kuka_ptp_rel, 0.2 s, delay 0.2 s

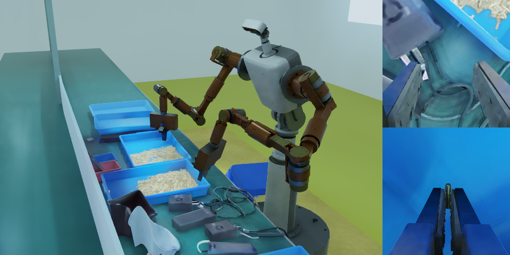R joints 139 -78 -74 -103 13 131 -44, 399 -398 18, 0 0 -100, 76 -65 0, 2. L joints 10 38 -31 -119 -68 80 -27, 450 317 132, 20 -25 -95, -77 -64 1, 30. Camera 976 1612 848, -33 -88 -34, -94 35 0

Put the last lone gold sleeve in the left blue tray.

R: PTP_REL {A1 0.39, A2 0.09, A3 0.09, A4 -0.39, A5 0.06, A6 0.84, A7 0.03}
R: GRIP(0.0)
L: GRIP(30.1)
